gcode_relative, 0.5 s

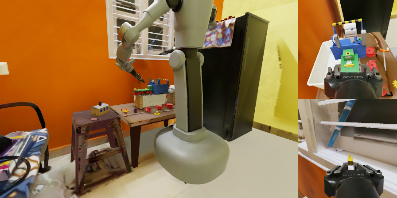R 655 -210 566, 76 59 -27, 61 -79 0, 15. L 377 193 281, 10 -76 -64, -99 1 -16, 59. Camera -814 885 450, 81 -53 -25, -54 -84 1

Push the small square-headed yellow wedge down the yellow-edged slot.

T1 G91 G1 X-7.0 Y0.8 Z8.0 A0.1 B0.0 C0.1 S0.0
T2 G91 G1 X0.0 Y0.0 Z0.0 A0.0 B0.0 C0.0 S59.8
